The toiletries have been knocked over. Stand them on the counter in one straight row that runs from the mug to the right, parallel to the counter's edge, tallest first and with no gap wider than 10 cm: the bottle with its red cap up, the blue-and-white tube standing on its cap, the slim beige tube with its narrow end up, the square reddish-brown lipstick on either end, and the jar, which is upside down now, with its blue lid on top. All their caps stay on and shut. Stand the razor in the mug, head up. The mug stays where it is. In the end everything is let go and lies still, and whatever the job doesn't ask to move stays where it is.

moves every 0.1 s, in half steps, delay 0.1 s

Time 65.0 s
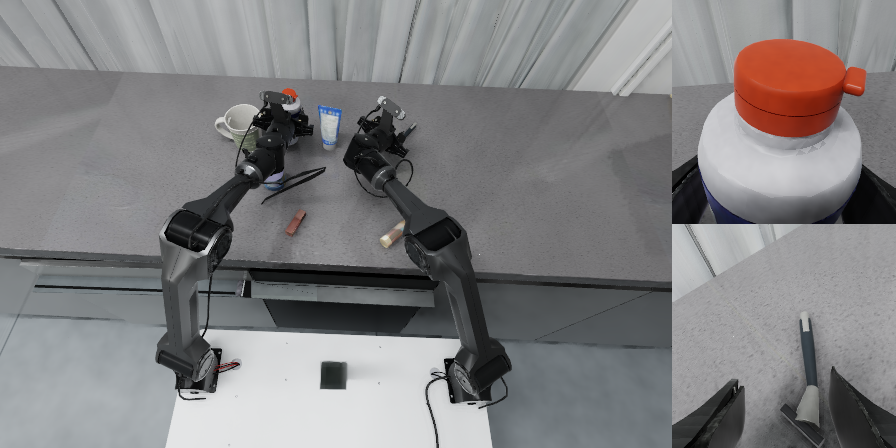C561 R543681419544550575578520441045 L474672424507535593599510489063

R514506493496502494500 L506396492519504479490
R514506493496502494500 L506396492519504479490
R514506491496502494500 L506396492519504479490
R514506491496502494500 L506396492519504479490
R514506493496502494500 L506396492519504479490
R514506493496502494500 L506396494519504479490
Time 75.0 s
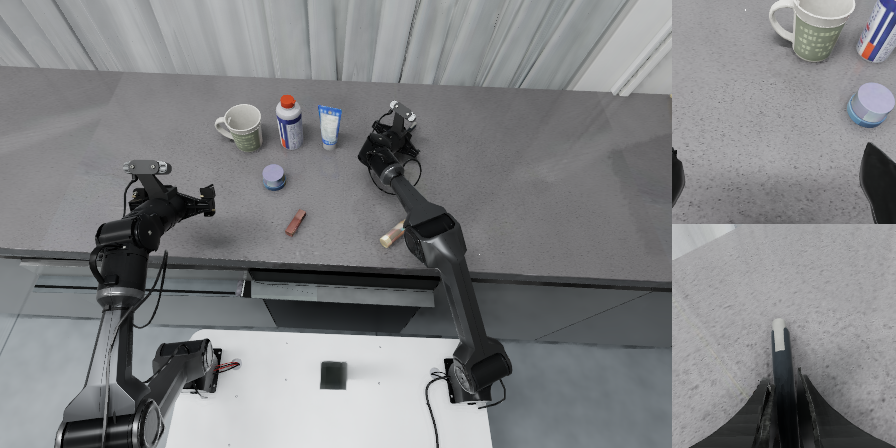C561 R555696429548552570577513438010 L429657352501562579600498500095

R510512498 L491486512505486486500
R508512498 L491486512505486486500
R510512498 L489486513505486488500
R510512498 L489488513505484486500
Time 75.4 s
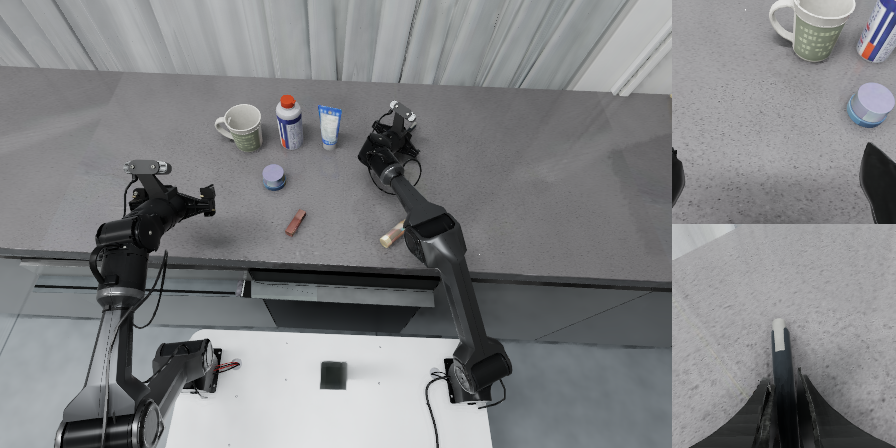C561 R555696429548552570577513438010 L429657352501562578600498500095

R510514498 L489488513505484486500
R510490502502502496491 L489488513507484486500
R512466505508500494491 L489488513505486486500
R510428508508496496491 L489488513505486486500
R506390508508492498491 L491488512505484486500
R492390506504478504491 L491488512505484486500
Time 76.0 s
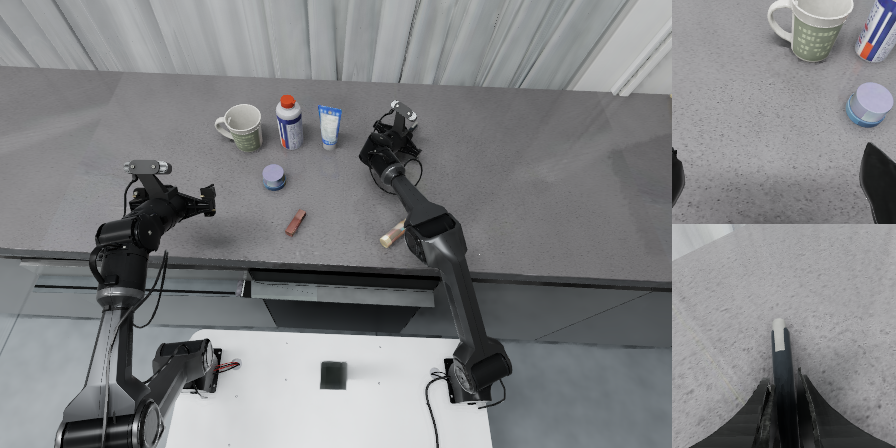C561 R556694430549552570578512438010 L429657352502562579600498500095

R478402501501466512491 L489488513505484486500
R468428497499458518491 L489488513505484486500
R460450496497452520491 L489488513505486486500
R454460490499450522491 L491488512505486486500
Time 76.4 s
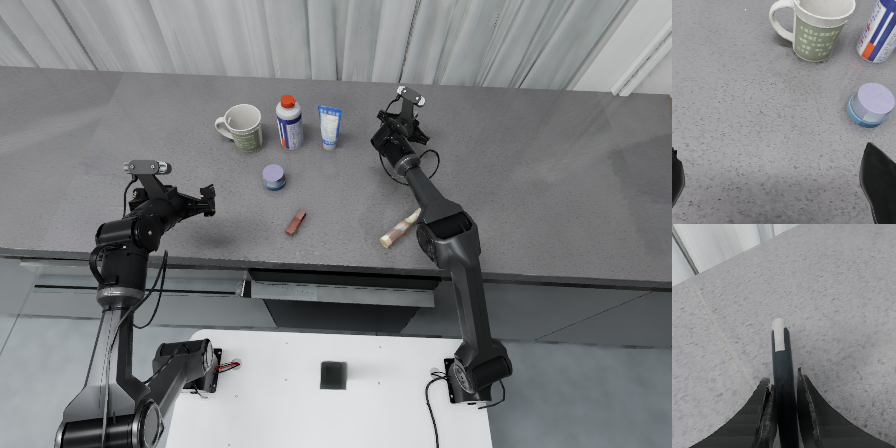C561 R555685429535558573585514449010 L429657352501562579600498500095

R449460484503450524491 L491488512505484486500
R445458478507450526491 L491488512505484486500
R443456476509450528491 L489488513505484486500
R441454471513450527491 L489488513505486486500
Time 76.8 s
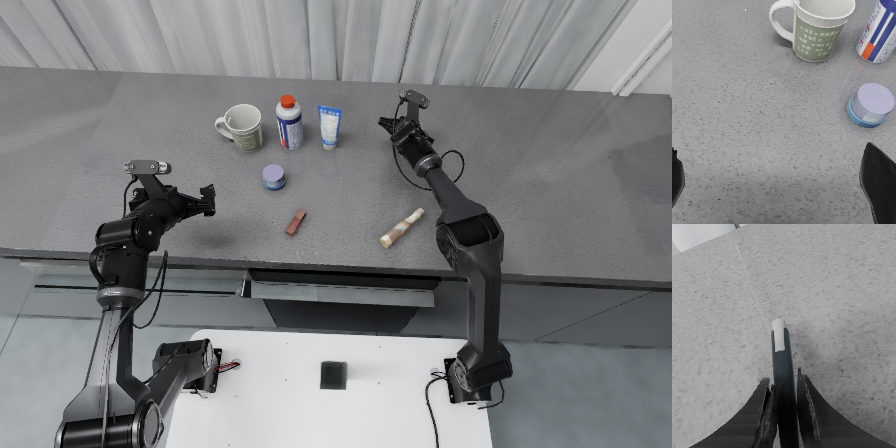C561 R550685423510566574593520469010 L429657352501562579600498500095

R441452469517452527491 L491488512505486486500
R442450466521458527491 L491488512505486486500
R445446468523464525491 L491488512505484486500
R443446468525470523491 L489488513505484486500
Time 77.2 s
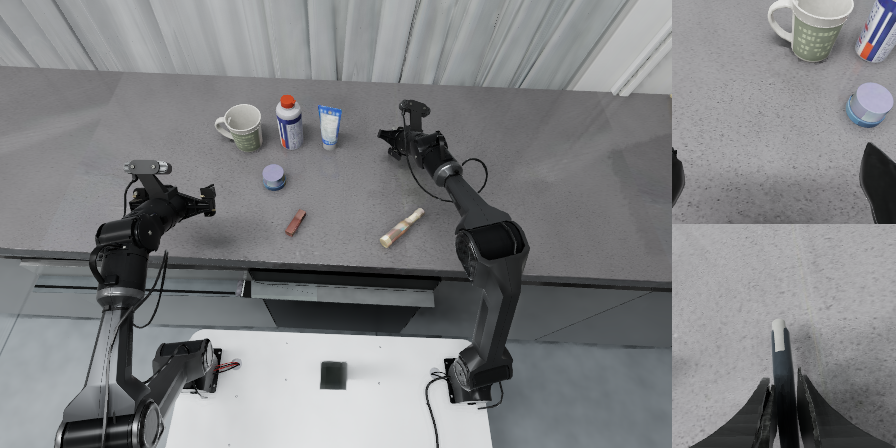C561 R544686414485568571595529492010 L429657352501562579600498500095

R443448468525474523491 L489488513505484486500
R440456465525480519491 L489488513505484486500
R440464463525486515491 L489488513505484486500
R447466472525492513491 L489488513505484486500
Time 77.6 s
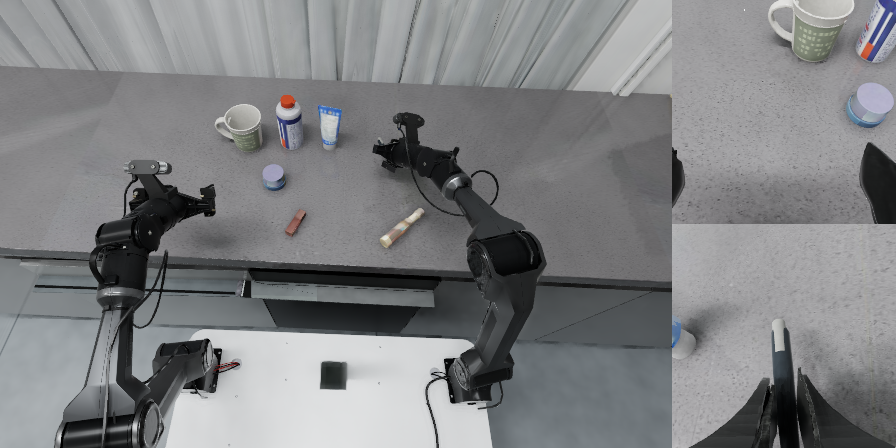C561 R536685404468565569593534511010 L429657352501562579600498500095

R449478470524498509491 L489488513505484486500
R452488466524502505491 L489488513505484486500
R454498462524506501491 L488488511505486488500
R467490479520508503491 L490492510506490490500
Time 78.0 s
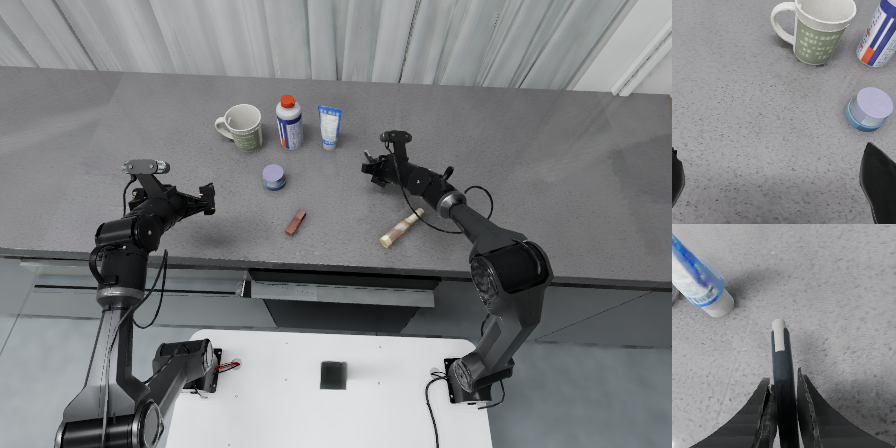C561 R528687394463561570592532521010 L428656352501561579600495503095

R465484480524510503491 L494496508504492494500
R461480474528510503491 L496498506502494494500
R454480464530508501491 L498500504500494494500
R465480478524508503491 L500500504500496494500
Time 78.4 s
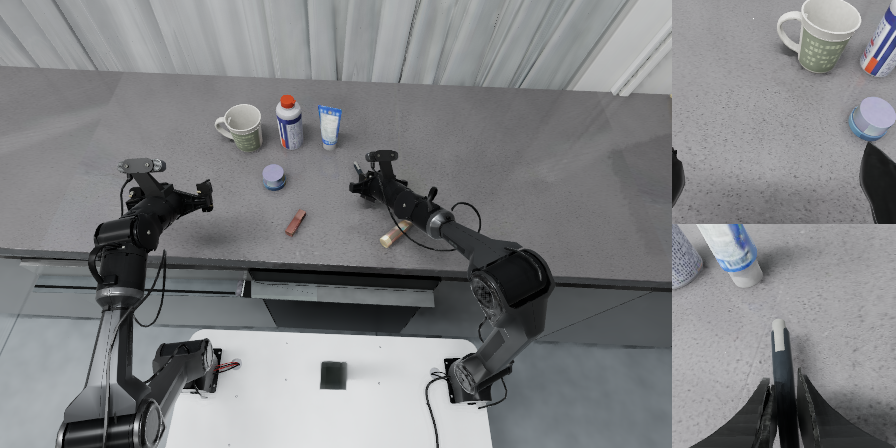C561 R520689386463557574593526527010 L427655352499560580600495505095

R467472479524510503491 L500500504500496494500
R463464476526510501491 L500502504500496494500
R454460466526510499491 L500502504500496494500
R469466479520510501491 L500502504500496494500
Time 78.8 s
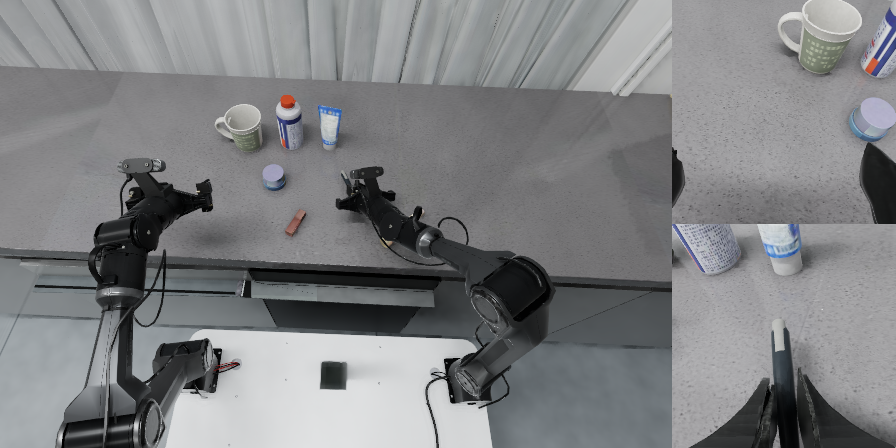C561 R512688377462551577592520532010 L427655352499560580600495505095

R473474477514512497491 L500502504500496494500
R471478471508512496491 L500502504500496494500
R473482471506512494491 L500502504500496494500
R475490473502510494491
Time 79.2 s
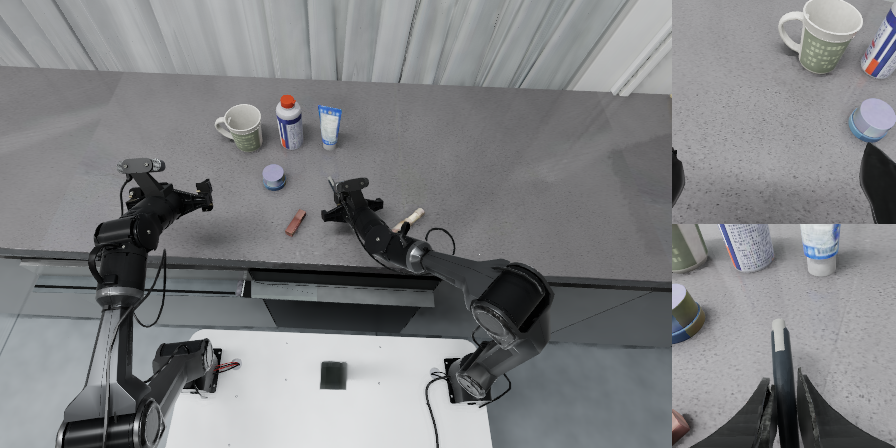C561 R505686370462548579592515535010 L427655353499560580600493506095

R479492479500508496491
R481492483498508496491
R483492489498508498491
R488500495500508500491
